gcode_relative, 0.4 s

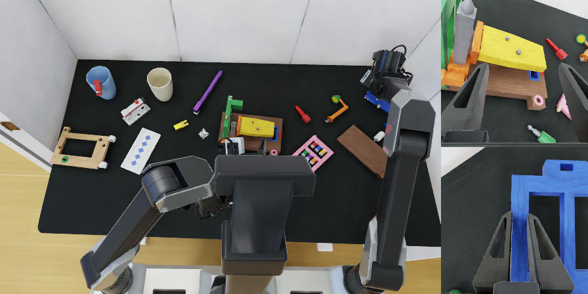R 586 -465 64, 56 -36 -74, -59 -80 -6, 17. L 343 -35 126, 92 -26 -30, -13 -91 39, 69. Camera -30 40 968, 39 1 -92, 1 -100 -1

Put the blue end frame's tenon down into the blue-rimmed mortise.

T1 G91 G1 X-21.5 Y82.0 Z55.2 A23.6 B1.3 C-4.3 S0.0
T2 G91 G1 X0.0 Y0.0 Z0.0 A0.0 B0.0 C0.0 S69.6
